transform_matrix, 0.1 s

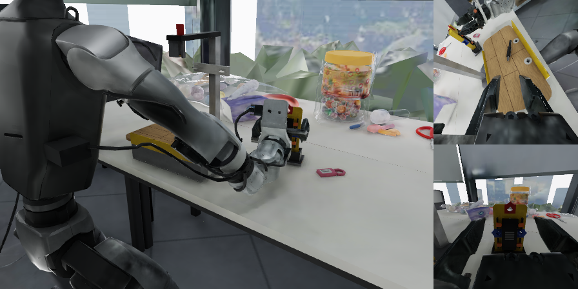R 379 -246 110, 93 31 20, 31 -95 3, 82. L 233 34 106, 8 -79 -60, -88 22 -41, 31. Camera -289 -607 359, 71 59 -38, 64 -77 0
right matrix: -0.195 0.309 0.931 0.379 -0.031 -0.951 0.309 -0.246 0.980 0.032 0.195 0.110; gripper: 0.082
left matrix: -0.461 -0.884 0.077 0.233 -0.564 0.225 -0.795 0.034 0.685 -0.410 -0.602 0.106; gripper: 0.031

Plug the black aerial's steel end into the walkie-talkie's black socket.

right matrix: -0.201 0.312 0.929 0.371 -0.034 -0.950 0.311 -0.247 0.979 0.031 0.201 0.113; gripper: 0.083
left matrix: -0.462 -0.884 0.076 0.233 -0.563 0.226 -0.795 0.034 0.685 -0.410 -0.602 0.106; gripper: 0.032
